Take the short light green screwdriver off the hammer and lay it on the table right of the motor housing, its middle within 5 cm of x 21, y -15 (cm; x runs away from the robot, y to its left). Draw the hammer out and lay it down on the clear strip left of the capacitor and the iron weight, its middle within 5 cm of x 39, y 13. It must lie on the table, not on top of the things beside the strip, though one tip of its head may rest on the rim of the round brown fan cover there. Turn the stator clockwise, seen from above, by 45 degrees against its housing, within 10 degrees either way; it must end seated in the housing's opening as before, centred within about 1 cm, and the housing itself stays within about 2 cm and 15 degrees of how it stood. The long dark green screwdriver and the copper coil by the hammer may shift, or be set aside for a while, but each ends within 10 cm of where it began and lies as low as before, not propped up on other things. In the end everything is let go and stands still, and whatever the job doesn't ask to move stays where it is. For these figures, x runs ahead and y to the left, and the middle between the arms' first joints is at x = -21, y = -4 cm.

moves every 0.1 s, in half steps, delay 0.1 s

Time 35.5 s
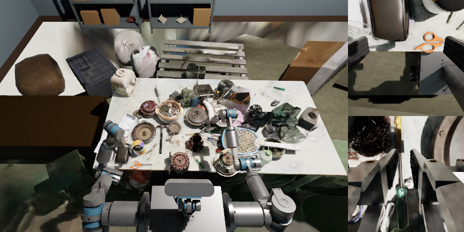C556 R551824442476595522488475596017e591761350 L412802386500600500600500498093e393771341

R507506496e500500500
R500502500
hold
hold
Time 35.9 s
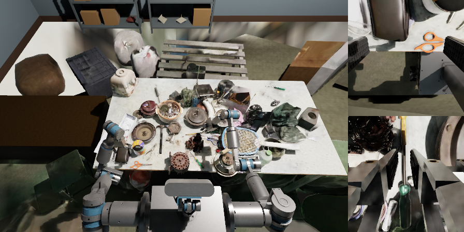C556 R552825441475595521487476596017e591761350 L412802386500600500600500498093e393771341

hold
R499510504
R498520508498500499500
R498522508
R497520510
R498516506500502500500
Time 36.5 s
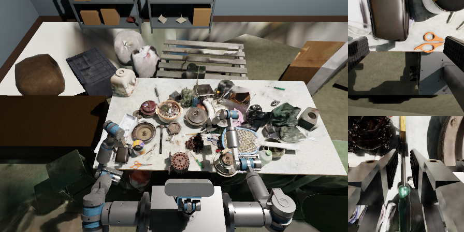C556 R553829442476595520487477596017e591760350 L412802386500600500600500498093e393771341

R499514502
R499516502
R498516499
R500508500
